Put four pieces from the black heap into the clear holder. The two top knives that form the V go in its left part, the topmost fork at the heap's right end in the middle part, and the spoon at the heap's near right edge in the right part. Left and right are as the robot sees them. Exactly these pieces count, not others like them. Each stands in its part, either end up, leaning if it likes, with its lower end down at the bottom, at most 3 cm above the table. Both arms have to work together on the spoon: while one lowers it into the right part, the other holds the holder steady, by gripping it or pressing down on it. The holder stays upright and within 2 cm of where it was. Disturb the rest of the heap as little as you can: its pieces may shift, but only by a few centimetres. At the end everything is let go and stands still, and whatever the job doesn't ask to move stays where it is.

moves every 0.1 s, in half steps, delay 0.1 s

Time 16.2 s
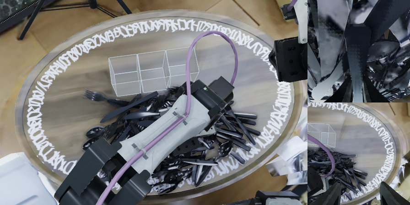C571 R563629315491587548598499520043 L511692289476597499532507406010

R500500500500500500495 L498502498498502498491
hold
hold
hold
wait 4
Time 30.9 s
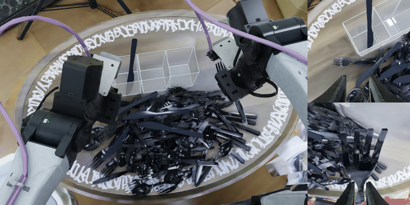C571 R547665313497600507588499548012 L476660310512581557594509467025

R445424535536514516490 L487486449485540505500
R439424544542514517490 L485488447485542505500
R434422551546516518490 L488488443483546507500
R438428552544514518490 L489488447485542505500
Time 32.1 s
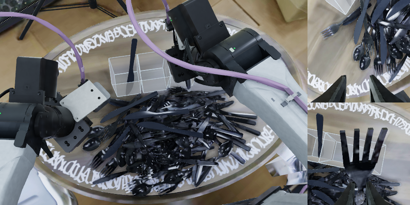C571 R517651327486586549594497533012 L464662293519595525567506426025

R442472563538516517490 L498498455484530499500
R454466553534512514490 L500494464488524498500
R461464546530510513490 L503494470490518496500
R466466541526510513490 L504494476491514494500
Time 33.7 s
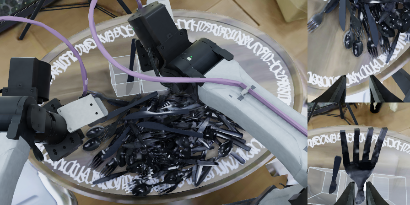C571 R504652337486574566597497524012 L462662287519597513553501415025

R487468516515502507490 L508494491497502493500
R487468516513502506490 L508492491497502493500
R487468516513502508490 L508494491497502493500
R487468516513502508490 L508494491497502493500
R487468516513502508490 L507494493499502494500
R487468516513502508490 L507494493499502494500
R487468516513502506490 L507494493499502494500
R487470514513502506490 L507494493499502494500
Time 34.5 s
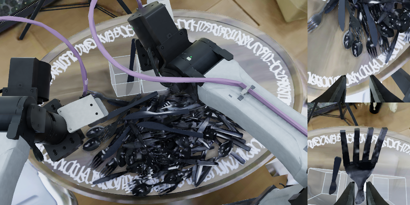C571 R504652338486573566597498524012 L462662286519597513553501415025

R490472512511502506490 L507494493499502494500
R490476510509502506490 L505494493
R492476509509500506490 L503494492
R492478509510500504490 L503494494
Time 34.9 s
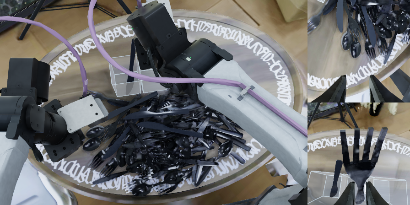C571 R503651338485572568597498523012 L462662286521597512552499415025

R492478509508500503490 L503494496
R495480507508500503490 L500494498
R495480507508500503490 L500494498
R495480507508500503490 L500494498
R495480507508500503490 L500494498
R495480505508500503490 L500494498
R495480505508500503490 L500494500
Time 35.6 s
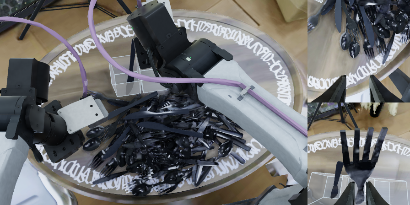C571 R503650339485571568597499523012 L463662286522597512552499415025

R495482505506500503490 L500496500
R495484503 L500496500
R497484504
R497484504
R496514501
R492544497
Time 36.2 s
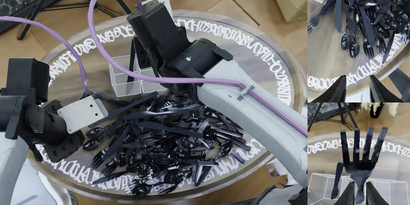C571 R503650339484571569597499523012 L463662286522597512552499415025

R495548495
R493558493
R490554500508502503490
R490564500508502503490
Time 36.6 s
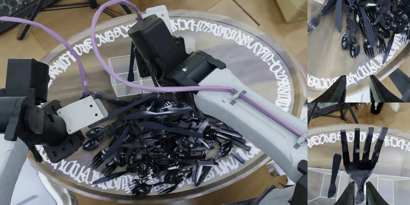C571 R503659337485571568597498524012 L463662285522597512552499415025

R491546503506502503490
R493536507507502505490
R492524509509502506490
R495530507508502503490
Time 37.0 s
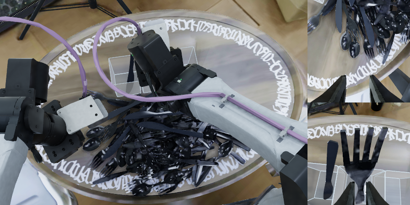C571 R502668337485571569597498523012 L463662285522597512552499415025

R495532505
R497528506
R497520504
R498518502
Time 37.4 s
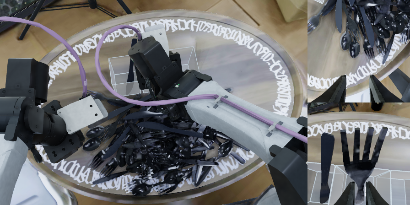C571 R502673337485570569597498523012 L463662285522597512552499415025

R498518502
R500520502
R500522500
R500516500
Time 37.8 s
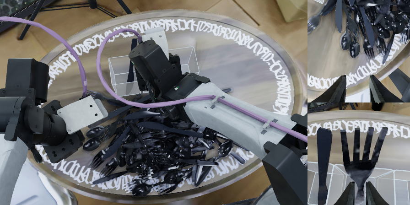C571 R502676337484570570597499523012 L463662285522597512552499415025

R500510500
R500504500
hold
R500504498
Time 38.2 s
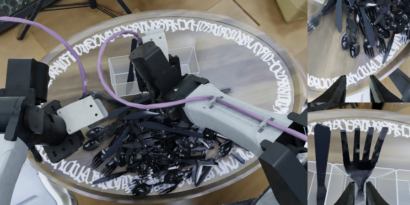C571 R502677337484569570597499523012 L463662285522597512552499415025

R500504498
R502506498
R502506498
R502506498
R502506498
R502506498
R502506498
R500504498
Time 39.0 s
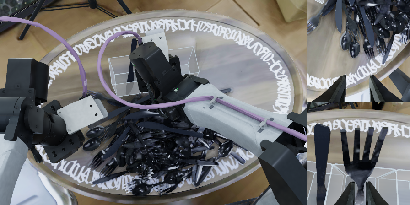C571 R502677337484569571597499523012 L463662285522597512552499415025

R500504498
R500504498
R500504498
R500504498
R500504498
R502504498
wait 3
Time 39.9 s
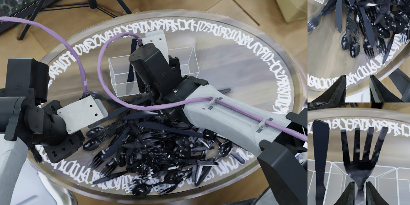C571 R502678337485569571597499523012 L463662285522597512552499415025

hold
R500498502500500502518
R500500502500500502518
R500498502500500500515
hold
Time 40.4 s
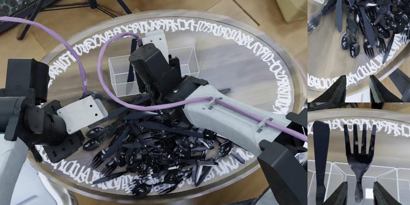C571 R502678337484569571597499523028 L463662285522597512552499415025

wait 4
R501488494
R504474487
R507450473
R509422461
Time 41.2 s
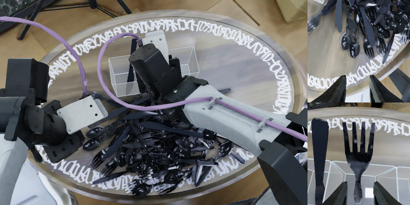C571 R502678337485569570597498523029 L463662285522597512552499415025

R520402455499502504500
R531398453499504504500
R536422460496506501500
R554450457490510500500
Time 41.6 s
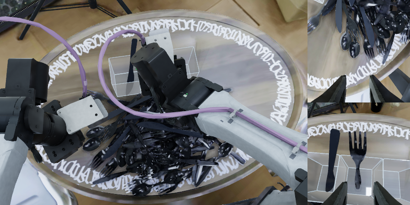C571 R504666331484569570597500522029 L463662285522597512552499415025

R569468455484512499500
R577472457482514499500
R587478458480516500500 L516502501499504504500
R590488459477516502500 L530502503501510506500
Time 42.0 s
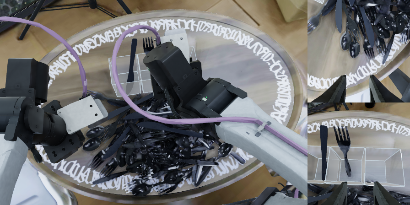C571 R513660325489573568599500517029 L463662285522597512552499415025

R589496457475516502500 L538504505503512509500
R589502455475514502500 L554506507504516513500
R590508453473514501500 L563508513505518515500
R592512453471514503500 L574510517505522517500
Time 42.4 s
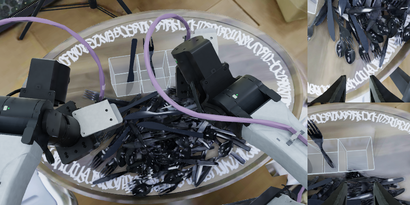C571 R527658322495578562600502506029 L470662284521597510542501409025

R592516451471514503500 L573510523507520519500
R590518451471512503500 L572510527509520520500
R586520448471510501500 L572508527511520520500
R556514457477502502500 L546506524509510516500
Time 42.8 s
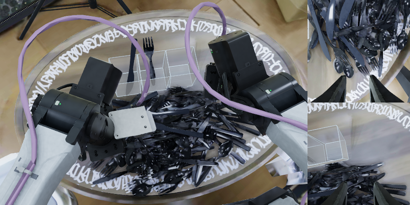C571 R542659319501584554600503493029 L484663285515598509526505404025

R554514457477502502500 L549506523509510516500
R561514456477504504500 L555508522509514516500
R577514455475508504500 L573510523509520518500
R554510461481504503500 L555510520508514514500
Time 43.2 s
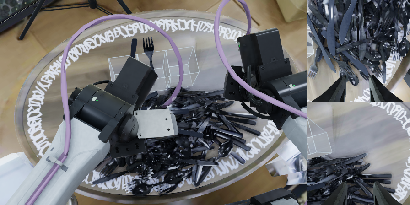C571 R554661315505589545599502485029 L493664286510599511515509402025

R550508460479500504500 L551510521509512516500
R552508460479500504500 L555510520509514516500
R574508458477508504500 L571510521511520518500
R548502468483502505500 L552512513507516516500
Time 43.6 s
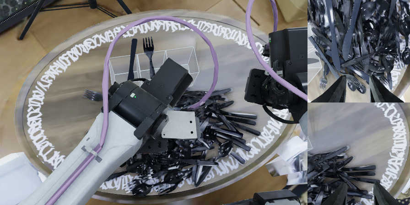C571 R565663312507593536597501477029 L504665288507599513503513401025

R537500472485498505500 L551516513507516517500
R535498476485498505500 L558518516509520520500
R541498475485502505500 L568520518509522520500
R534498478487502506500 L567530512509526520500
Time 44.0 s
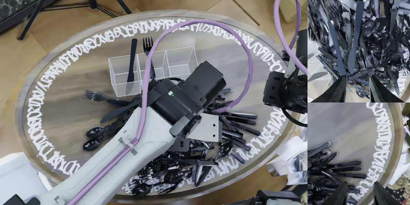C571 R574665308509595529596499472029 L514666290503599515492515402025

R520496479489498506500 L551530511507522519500
R511494484493496507500 L536528512507520519500
R502492486495496505500 L524522512507514516500
R496492489497494506500 L511526508506510513500
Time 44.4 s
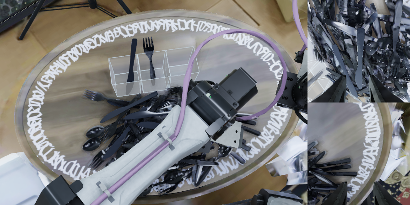C571 R580665307510597524595498469029 L524670291500599517480517404025

R492492490497494506500 L503528507506508511500
R492492490497496506500 L501532506504508511500
R494492491497496506500 L501538504504508511500
R493490493499496506500 L502540502502506511500
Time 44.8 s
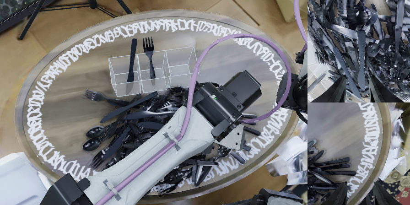C571 R580665306510597523595498470029 L525671291498598518476517404025

R493490493499496506500 L502540502502506511500
R493490493499496506500 L502540502502506511500
R493490493499498506500 L500540502502504511500
R493490493499498506500 L498534502502504511500
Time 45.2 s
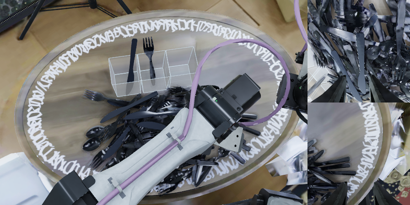C571 R580665306510597523595498470029 L525674291497598519473517405025

R493490493 L500528502503502509500
R493492493 L498524502503502509500
R493492493499498506500 L498522502503502509500
R493492493 L498522500503502509500
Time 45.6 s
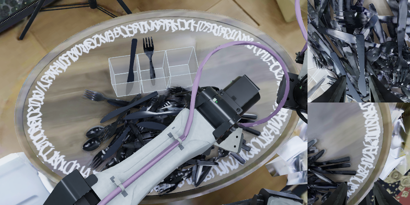C571 R580665306509597523595498470029 L525675291497598519473517405025

R493494493 L498522500503502509500
R495494493 L498522500503502509500
R495492495 L496520499503502509500
R495494495 L496520501503502509500
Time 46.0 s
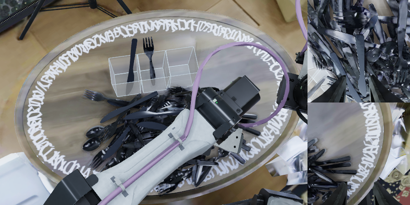C571 R580665306508597523595499470029 L525676291497598519473518405025

R495492495 L496520501503502509500
R495494495 L498518502503502509500
R495494495 L498518500501502508500
R495494495 L498518500501500508500
R495494495 L498518500501500508500
R495494495 L498518502503500509500
R497494495 L500518502503500507500
R498494498 L500518502503500507500
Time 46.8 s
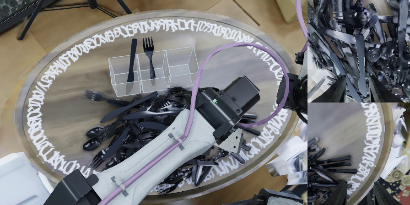C571 R579665306507597522596499471029 L525676291497598519472518406025

R498494498 L498518502503500509500
R498496498 L498518500501500508500
R500496498 L498518500501500508500
R500496498 L498518500501500508500
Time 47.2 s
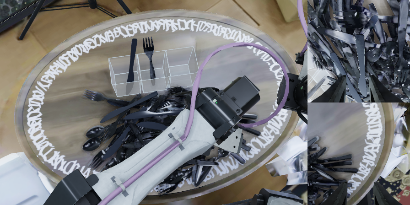C571 R579665306507597522596500471029 L525676291497598519472518406025

R500496500 L500518502503500507500
R500496500 L500518502503500507500
R500496500 L500518502503500507500
R500496500 L498518500501500508500
L495540503501498508500
L493560505501494508500
L493556505501494506500
L494554509501494504500
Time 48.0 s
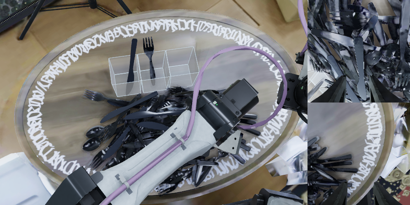C571 R579665306507597522596500471029 L525680291496598519472517405025

L498546512504494503500
L500546512504492503500
L498542512504492503500
L496540511502494502500
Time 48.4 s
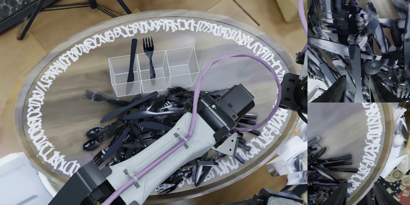C571 R579664306507597523596500471029 L525686291495598519473517405025

L494534511502494502500
L494532511501496504500
L492534511501496504500
L492530509501496504500
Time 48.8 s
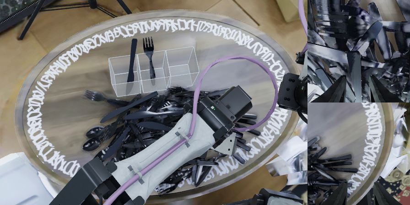C571 R579664306507597523596500471029 L525689292495598519474517405025

L491530506501496504500
L490528508501496504500
L491526506501496504500
L491522506501496506500
